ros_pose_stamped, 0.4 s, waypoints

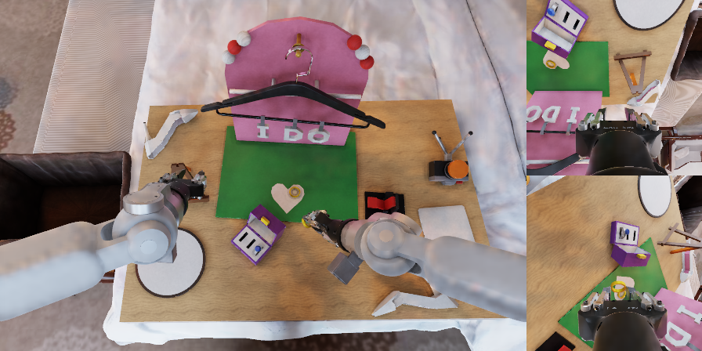R 450 -27 192, 36 43 -83, 40 73 55, 31. L 491 252 316, 68 5 -73, -7 100 1, 39. Camera 167 26 1077, 40 8 -91, 14 -99 -2
right_pose: {position: {x: 0.4497, y: -0.0270, z: 0.1915}, orientation: {x: 0.251, y: 0.922, z: 0.267, w: 0.123}}
right_gripper: {position: 0.0314}
left_pose: {position: {x: 0.4910, y: 0.2523, z: 0.3159}, orientation: {x: -0.032, y: 0.931, z: 0.017, w: 0.364}}
left_gripper: {position: 0.0392}

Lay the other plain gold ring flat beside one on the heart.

right_pose: {position: {x: 0.4994, y: -0.0094, z: 0.1723}, orientation: {x: 0.055, y: 0.959, z: 0.183, w: 0.210}}
right_gripper: {position: 0.0204}
left_pose: {position: {x: 0.4909, y: 0.2523, z: 0.3157}, orientation: {x: -0.032, y: 0.931, z: 0.016, w: 0.363}}
left_gripper: {position: 0.0383}
